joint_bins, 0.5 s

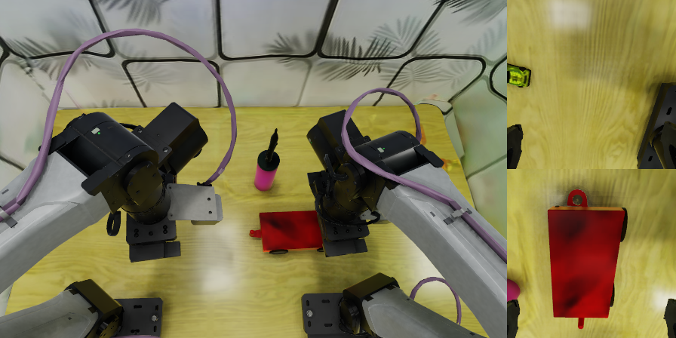R joints 22 66 50 -74 0 106, 153 -168 135, 0 0 -100, -99 -11 0, 90. L joints -39 71 62 -80 0 45, 146 114 174, 1 0 -100, -99 -11 -1, 89. Camera 6 -2 700, 40 -6 -91, -3 -100 5

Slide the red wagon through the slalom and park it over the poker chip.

143 133 116 145 128 142 255 127 129 129 128 128 127 255
